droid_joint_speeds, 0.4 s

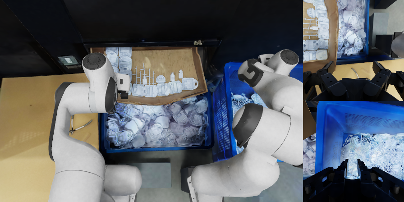R joints -3 7 -27 -135 6 148 -83, 474 -484 605, 12 -6 -99, 7 -100 7, 20. L joints 1 -41 0 -153 -1 111 45, 327 220 756, -1 -1 -100, -100 -1 1, 85. Camera 3 51 1622, 35 1 -94, 0 -100 -1

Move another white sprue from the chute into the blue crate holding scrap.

[0.10, -0.30, 0.18, -0.32, -0.15, 0.10, -0.26, 0.76, 0.00, 0.00, 0.00, 0.00, 0.00, 0.00, 0.00, 0.00]
